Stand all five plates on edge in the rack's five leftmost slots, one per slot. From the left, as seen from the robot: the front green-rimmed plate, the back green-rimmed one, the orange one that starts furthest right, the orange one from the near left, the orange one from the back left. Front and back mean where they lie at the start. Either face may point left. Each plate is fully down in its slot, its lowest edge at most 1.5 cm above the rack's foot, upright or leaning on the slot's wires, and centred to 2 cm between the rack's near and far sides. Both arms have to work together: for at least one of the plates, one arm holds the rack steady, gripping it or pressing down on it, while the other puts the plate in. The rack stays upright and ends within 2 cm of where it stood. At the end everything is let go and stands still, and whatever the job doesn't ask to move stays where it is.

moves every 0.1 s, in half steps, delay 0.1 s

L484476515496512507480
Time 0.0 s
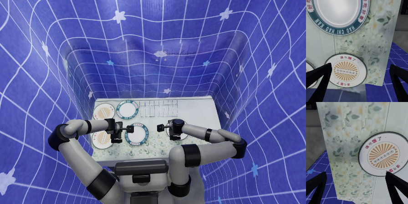C559 R532781354501600497496503600089e588691304 L443779349504600500507499400089e415659304

R504500501 L468452529492522515480
L456436547493528521467
L456434547491528520479e502484482
L457436543489528520466e494492484
L455436543489526518479
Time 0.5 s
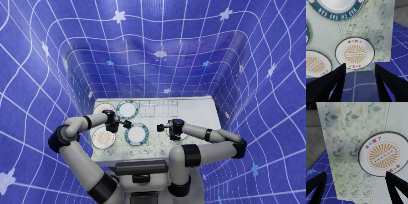C559 R532781354501600497496503600089e588691304 L435766357488599493486491401039e419655301

L447440539489528520482
L452436544491528520495
L455438543490530522500e500500502
L455438543489530522500e493504504
L455442543488528518500
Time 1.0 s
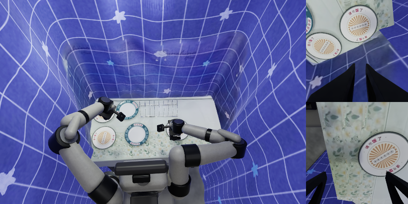C559 R532781354501600497496503600089e588691304 L424749369467594491463478410016e420652300

L444448538487526520500
L451448542487528521500
L460446546489530520500
L454450546489528520500
L448454545487528521500
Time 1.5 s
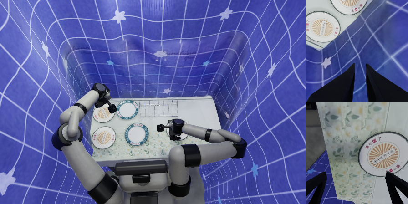C559 R532781354501600497496503600089e588691304 L412733381449586493448463423016e422653303

L466478529490518514500
L489502512495508505500
L497512503495506503500
L497508503495506503500
L495504505
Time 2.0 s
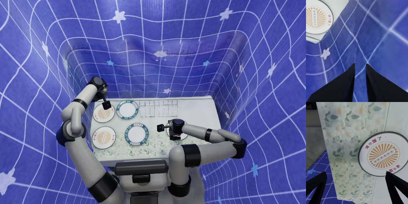C559 R532781354501600497496503600089e588691304 L406728386440580496443454432016e424654307

L492506506498504501500
L493508504496504501500e512502511
L495508505496504501500e514502512
L497508505498504501500
L499504506498506501500
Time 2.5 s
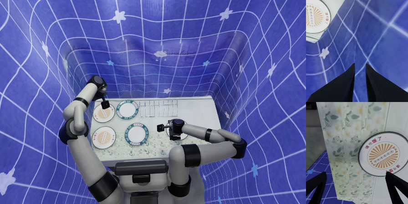C559 R532781354501600497496503600089e588691304 L404728388438579496443452434016e426655308

L495506505498506501500
L492506506
L495508503
L498510501
L500508500
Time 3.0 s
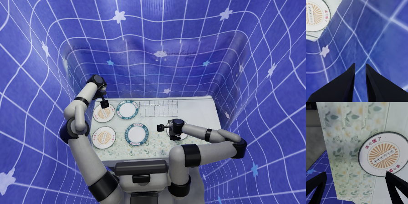C559 R532781354501600497496503600089e588691304 L403727389437578497442451435016e426655309

L500508500
L500508500
L500508498
L500506498
hold
hold
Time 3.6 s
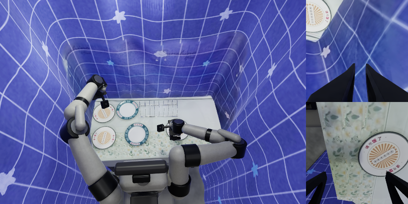C559 R532781354501600497496503600089e587692305 L403728389438578497441451436016e426655309

R474506512500500500483
R448514527500500500483
R442512529500498502491
R442514527500498502479
R443518532500500500479
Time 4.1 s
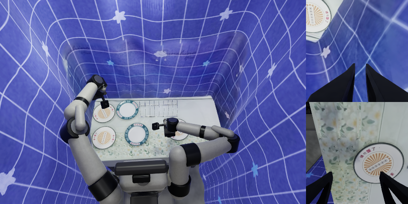C559 R524783358501600497496503600066e583697313 L403728389438578497441451436016e426656309

R434520536500500500488e450532562
R452510519e465514541
R456508522506496501479
R449512531512494501479
R433518537514492503488
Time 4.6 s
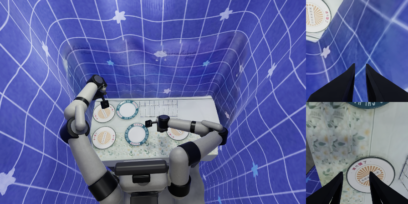C559 R512786365501600499495501600033e575704323 L403728389438578497441451436016e426656309

R455514518506494501500
R460516521508494502494
R452518530514492501494
R436522536518490504500
R451516515509492504500
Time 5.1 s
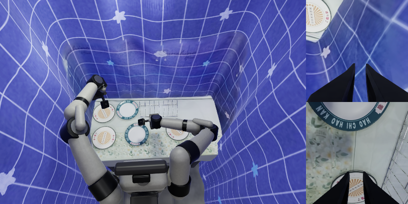C559 R499790372498600510488490599020e567710329 L403728389438578497441451436016e426656309

R458516519508494502500
R450520529514492503500
R432524535518488504500
R449516515509490504500
R455516518507492504500
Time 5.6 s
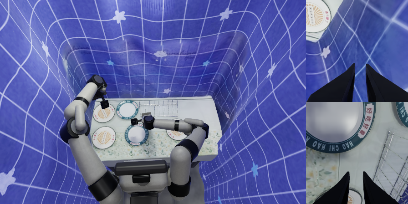C559 R486794379494598520482480596020e558717334 L403728389438578497441451436016e426656309

R447520531514490503500
R434526534516488504500
R449514515509490504500
R455516518509492504500
R448522529514490503500
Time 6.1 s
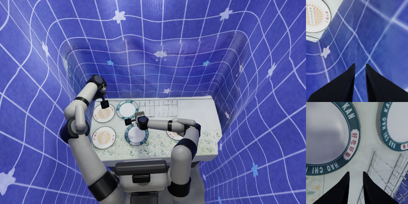C559 R475798385490595528476470592020e550723336 L403728389438578497441451436016e426656309

R437530532516488504500
R449516515509490504500
R455518514509492504500
R458522523512492503500
R460528521510494502500
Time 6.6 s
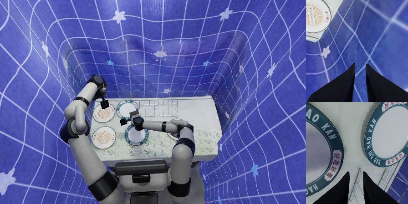C559 R464803392486591538470460587020e542728337 L403728389438578497441451436016e426656309

R457518514509492504500
R471510511507494504500
R483512510506496501500
R485516511
R484514508503498503500
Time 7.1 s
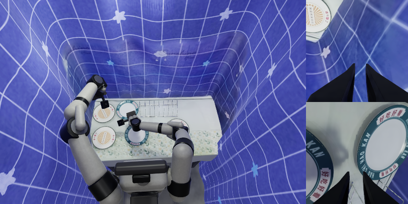C559 R458808395483589543467454582020e536732336 L403728389438578497441451436016e426656309

R486510507505496503500
R490508506
R493510504
R489508503504498501500
R488506505
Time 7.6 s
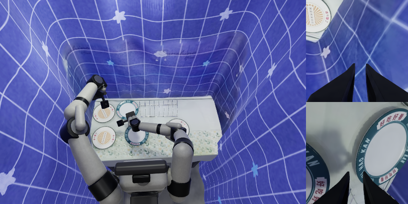C559 R455810397481588545466452581020e533734336 L403728389438578497441451436016e426656309

R491508504
R495506503
R495500503
R495498503
R497498503
